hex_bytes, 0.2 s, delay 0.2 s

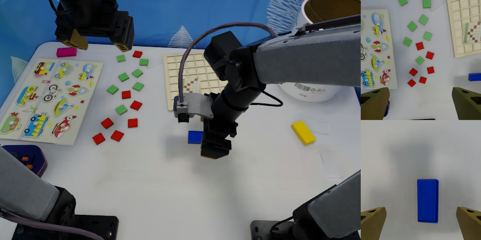R 42 501 294, -38 93 -3, 5 5 100, 81. L -162 330 402, 2 98 21, 99 1 -12, 73. Camera 539, -2 83 55, 100 3 0

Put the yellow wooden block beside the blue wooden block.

70380873B8047197612078648FF8E880377B8163BF
